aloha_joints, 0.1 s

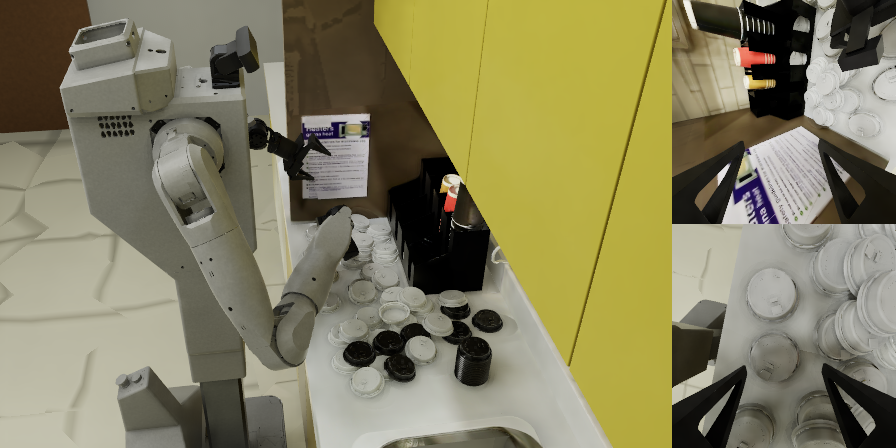R joints -24 -27 61 111 31 -49 75, 348 88 56, -8 37 -92, 97 22 0, 89. L joints -36 53 -1 -158 -66 47 54, 335 231 299, 83 0 -55, -55 2 -83, 89. Camera 126 -1529 1305, 12 82 -56, 99 -15 0
[-0.623, 0.918, -0.014, -2.753, -1.148, 0.821, 0.947, 0.99, -0.411, -0.472, 1.069, 1.933, 0.548, -0.859, 1.304, 0.99]

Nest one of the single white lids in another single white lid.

[-0.630, 0.871, -0.007, -2.754, -1.164, 0.796, 0.951, 0.99, -0.415, -0.474, 1.071, 1.928, 0.549, -0.868, 1.314, 0.99]
